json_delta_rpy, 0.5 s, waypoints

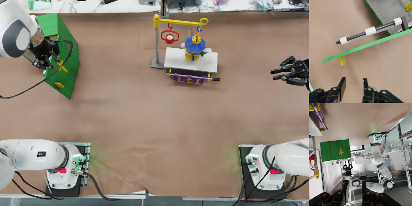R 306 -445 371, -10 97 -21, -99 -7 14, 24. L 403 499 320, 0 8 -100, 90 -43 -3, 32. Camera -38 26 1051, 32 2 -95, 0 -100 -2

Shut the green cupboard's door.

{"right": {"position": {"x": 0.0, "y": 0.0, "z": 0.1}}, "left": {"position": {"x": -41.9, "y": 21.7, "z": -73.5}, "rotation": {"roll": 11.6, "pitch": -7.4, "yaw": 18.4}}}
